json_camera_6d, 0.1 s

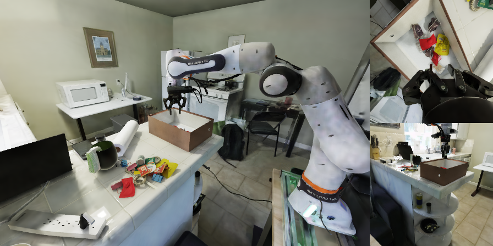R -59 -62 887, -2 90 44, -95 12 -28, 52. Camera 471, 2 -91 -42
{"arm": {"position": [-0.059, -0.062, 0.887], "rotation": [0.301, 0.429, -0.852, -0.954, 0.120, -0.277], "gripper": 0.052}}

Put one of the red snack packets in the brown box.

{"arm": {"position": [-0.068, -0.067, 0.867], "rotation": [0.333, 0.396, -0.856, -0.943, 0.117, -0.312], "gripper": 0.060}}
